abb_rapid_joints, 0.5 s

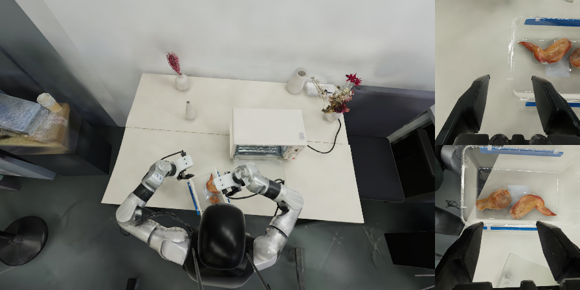R joints -88 -49 54 -16 27 48 76, 226 -6 126, -21 44 -87, 88 47 2, 52. L joints -54 79 -33 -11 -48 43 -48, 294 144 99, 27 -58 -77, -90 -44 1, 42. Camera 25 21 980, 42 2 -91, 9 -100 2
T_ROB_R: MoveAbsJ [-87.6,-48.7,54.5,-16.5,27.2,47.9,76.3], vmax, fine, tool0;
T_ROB_R: g_MoveTo 52.4;
T_ROB_L: MoveAbsJ [-53.6,79.2,-32.6,-10.9,-48.0,43.3,-48.0], vmax, fine, tool0;
T_ROB_L: g_MoveTo 42.4;

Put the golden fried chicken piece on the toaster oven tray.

T_ROB_R: MoveAbsJ [-91.7,-41.7,61.7,-7.0,18.7,24.0,86.3], vmax, fine, tool0;
T_ROB_R: g_MoveTo 52.6;
T_ROB_L: MoveAbsJ [-54.1,71.7,-35.7,-9.5,-44.8,44.3,-43.4], vmax, fine, tool0;
T_ROB_L: g_MoveTo 41.9;
